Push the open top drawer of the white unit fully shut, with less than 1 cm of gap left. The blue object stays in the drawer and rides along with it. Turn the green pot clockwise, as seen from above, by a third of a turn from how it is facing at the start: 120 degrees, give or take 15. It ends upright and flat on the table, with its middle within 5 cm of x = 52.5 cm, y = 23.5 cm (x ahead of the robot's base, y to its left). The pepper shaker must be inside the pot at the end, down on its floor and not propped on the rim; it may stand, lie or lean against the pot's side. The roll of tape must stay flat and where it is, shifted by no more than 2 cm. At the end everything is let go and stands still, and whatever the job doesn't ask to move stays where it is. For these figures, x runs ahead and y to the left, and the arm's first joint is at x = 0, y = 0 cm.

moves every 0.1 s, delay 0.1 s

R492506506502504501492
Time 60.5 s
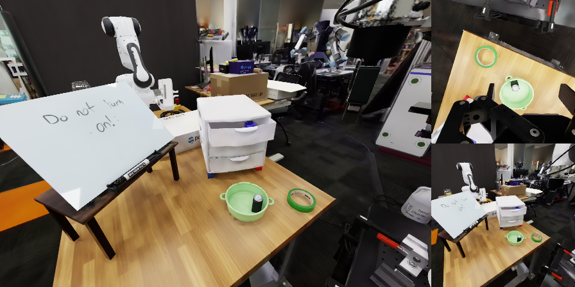C530 R569535333501600499443500418088e654457251

R484511511503508502492
R474519518505512503480
R468525522506516504486
R469526522506516504489
R468527522506517504485
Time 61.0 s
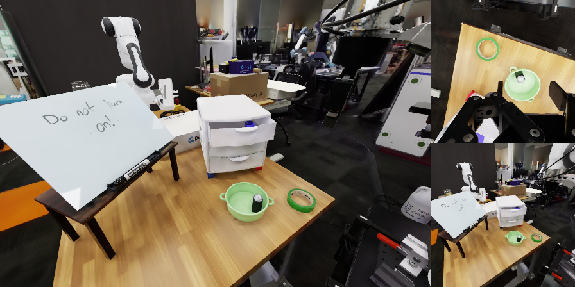C530 R561540339498600506433503426066e649455254

R466526523506517505486
R467524522506517505489
R466525523506517505484
R466526524506518505485
R467525524506517505488
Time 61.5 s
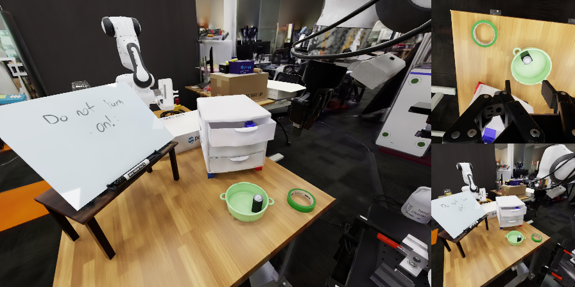C530 R549549347494599515419504442038e638450260

R467525526506517505484
R466525528507517504486
R466522528507516504489
R466522527506516503485
R468520525505515503486
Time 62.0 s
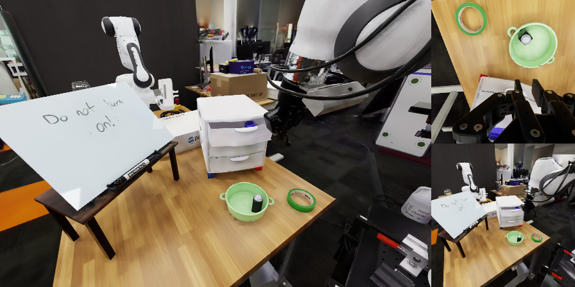C530 R538558354493597524408503460019e626448268

R471517523505513503489
R475515520504511503500
R480511516503508503500
R484508514503507502493
R486506512503506502493
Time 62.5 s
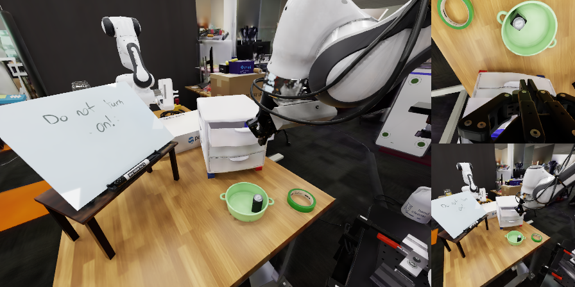C530 R530564360493595530404502473005e617448277

R488505511503505502495
R488505509502504502500
R489505509502504502500
R489504509502504502500
R490504509502503501500
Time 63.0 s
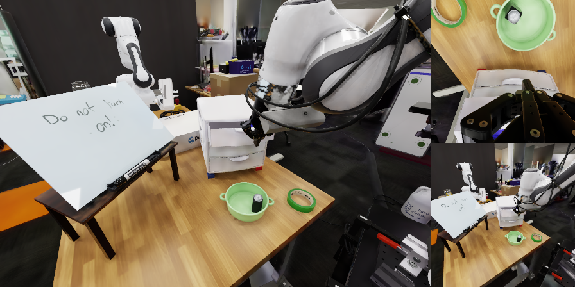C530 R527566362494594532402501478000e614448280

R492502507
R494501505
R496500504
R497499504
R498499504
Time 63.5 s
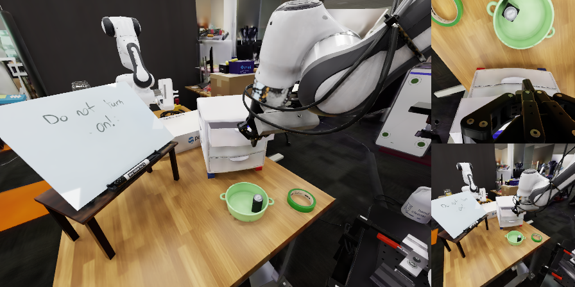C530 R526567363494594533402501480000e613448282

R498499504
R498500503
R498500502
hold
hold
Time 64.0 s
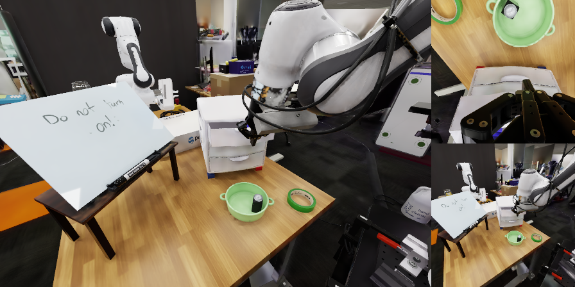C530 R525567364494594533402501480000e613448283

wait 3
R499500508
R497500517
R495500526
R493500531
R493501534
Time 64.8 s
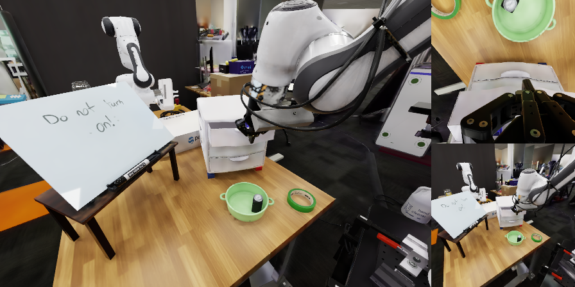C530 R524566369493594534402500481000e611449286

R493502535
R495502526
R496502524499499499500
R496500521
R497499521
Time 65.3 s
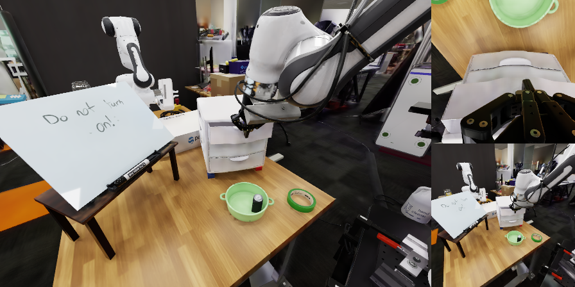C530 R522566379492594534402499482000e608451293

R499499517
R500499515
R501499514
R501499513
R501499513
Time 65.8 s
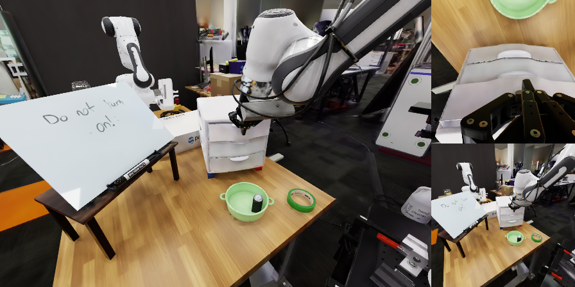C530 R520566384492594534402498482000e607452297

R501499513
R501499512
R502499510
R503499507500499497500
R504499504500499497500
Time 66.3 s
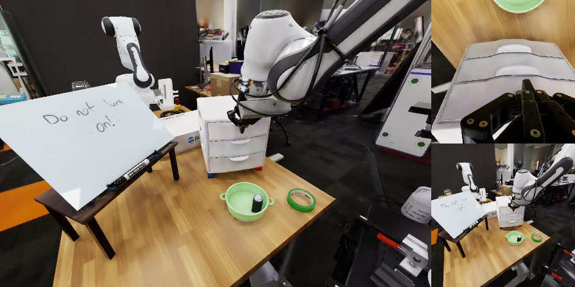C530 R519566387492594534402498482000e606452299

R504499503
R504498503
R504498503
R503498502
R502498502
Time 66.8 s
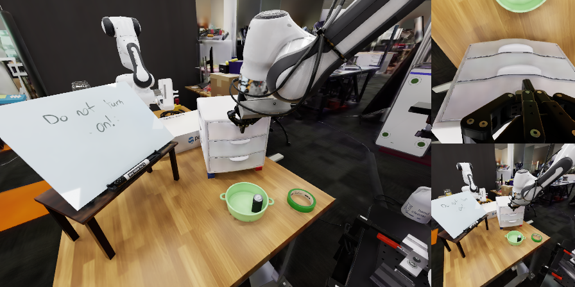C530 R520566387493594534402500482000e606453299

R502498502
R501499502
R501499502
R500499502
R500499501
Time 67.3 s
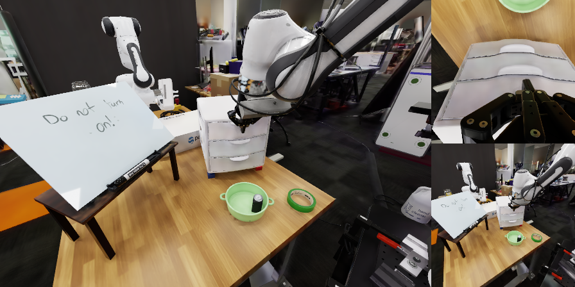C530 R520566387494594534402501481000e606453299

hold
hold
hold
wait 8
R501499487499498500514
R503500475499497500505
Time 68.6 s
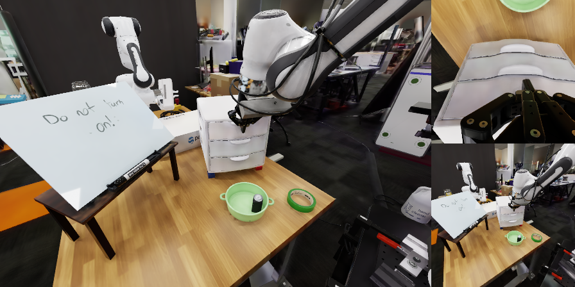C530 R521566387494594534402501481003e606452299

R502509463497492498510
R503520452496489495500
R504529445495486494505
R503537446494485493505
R502540449493484493505
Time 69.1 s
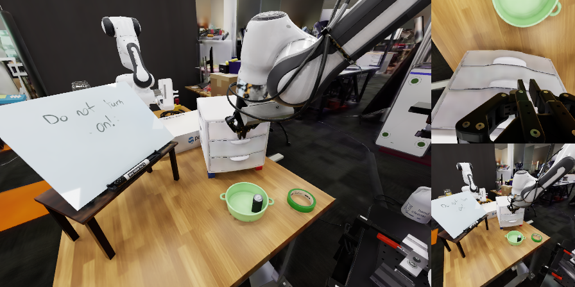C530 R518571376494595530405505468014e605452297

R501540454493484493500
R498543457493484493505
R496545458493483493505
R495546460493483493500
R495546460493483492505
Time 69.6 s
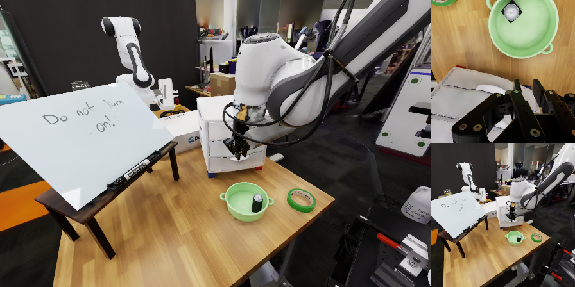C530 R516583363498597523415510449024e602454299

R495546461494482492505
R495544462494483492500
R494542464494483493505
R494538467495484493505
R494534471495486494500
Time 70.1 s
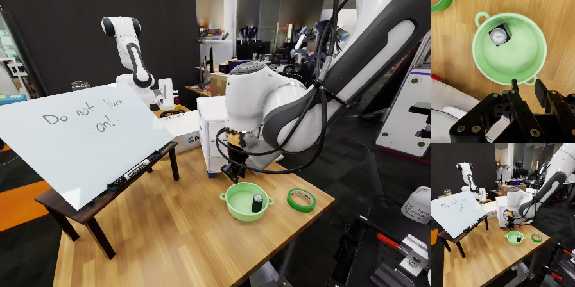C530 R514596351502599516428513432034e596458305

R496529475496489495500
R498523480497491496500
R499519483497493496500
R500517484498494496500
R501515484498494496500
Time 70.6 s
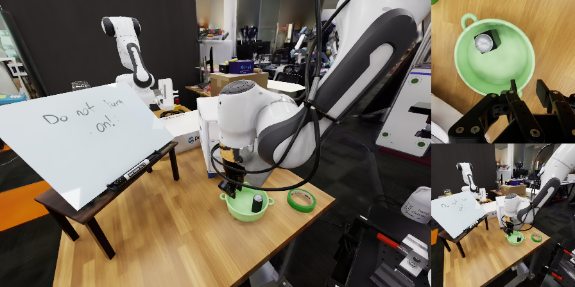C530 R511604346504599513437513424034e591461308

R502514485498495496500
R503513485498495496500
R504513486498496496500
R504513486498496496500
R505510487499497496500
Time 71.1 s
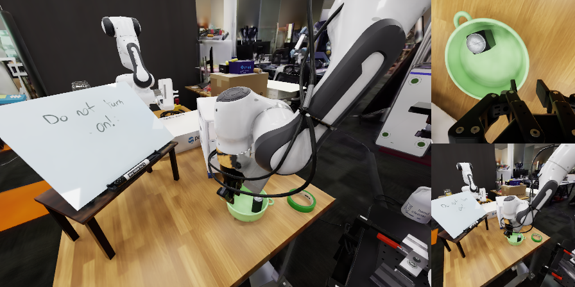C530 R510607343505599512441513421034e589463310

R505508489499497497500
R505506490500498497500
R506505491500499497500
R506505491500499497500
R507505491
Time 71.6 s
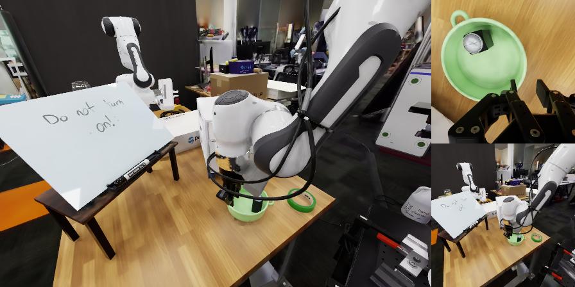C530 R510608342506599512442513419034e588464310

R505504492
R504503494
R503502497
R503500498
R502500499
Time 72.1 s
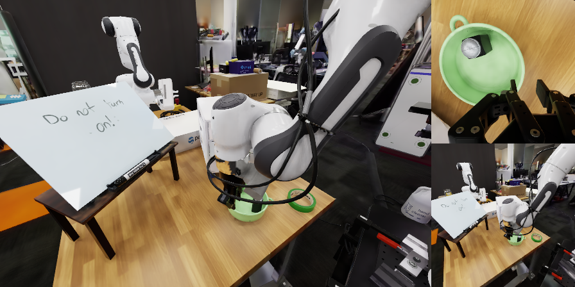C530 R511609341508599512443514419034e588464310

R502499499
hold
hold
hold
hold
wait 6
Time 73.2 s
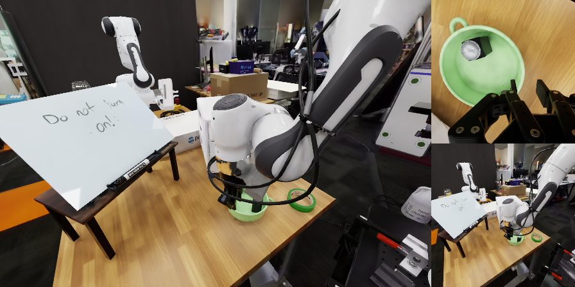C530 R511609340508599512443514419034e588464310

hold
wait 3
R500509501
R500517502
R501527503
R500537504
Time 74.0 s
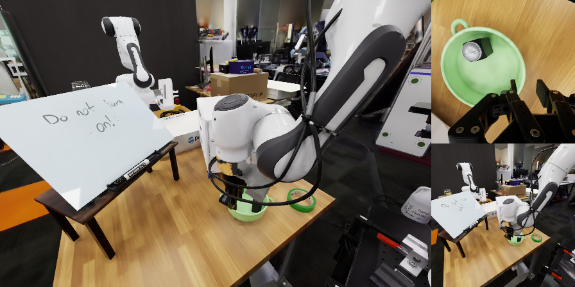C530 R512610340508599512443515419034e588465311

R499541504
R498542504
R496535504
R493527505
R492520506500500501494
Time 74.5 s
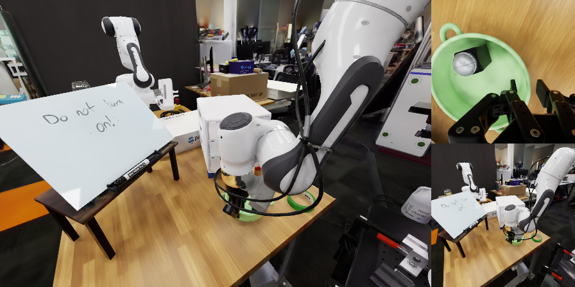C530 R515621340508599511443514419034e584469314

R491515506500500501494
R492512505500500500468
R492510505500500500472
R493509504500500500476
R493509504500500500486
